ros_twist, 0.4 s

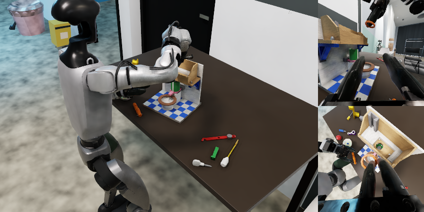R 340 -57 237, 21 45 -87, 93 -38 2, 5. L 253 30 116, 58 -75 32, -81 -58 9, 40. Camera -293 -829 783, 47 65 -60, 81 -58 0

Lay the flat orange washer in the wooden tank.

right_twist: {linear: {x: 0.111, y: 0.085, z: -0.072}, angular: {x: -0.23, y: -0.28, z: -0.04}}
right_gripper: {position: 0.000}
left_twist: {linear: {x: 0.000, y: 0.000, z: 0.000}, angular: {x: 0.00, y: 0.00, z: 0.00}}
left_gripper: {position: 0.040}
